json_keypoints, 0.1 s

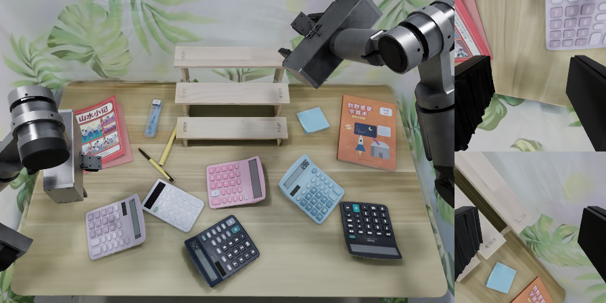R 602 -75 327, 75 15 -64, 56 -64 52, 72. L 379 380 160, 5 21 -98, -98 -18 -9, 52. Camera 118 81 779, 46 -2 -89, -2 -100 1
{"right": {"points": [511.6, -92.9, 404.1, 576.3, -45.9, 303.6, 628.0, -104.9, 351.0]}, "left": {"points": [372.5, 354.8, 277.7, 343.2, 373.3, 157.3, 413.9, 386.1, 163.7]}}

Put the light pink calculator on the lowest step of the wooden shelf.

{"right": {"points": [509.8, -92.0, 404.5, 574.0, -44.3, 304.0, 625.9, -103.3, 350.9]}, "left": {"points": [365.2, 317.7, 266.5, 344.5, 355.5, 150.3, 406.3, 349.8, 154.1]}}
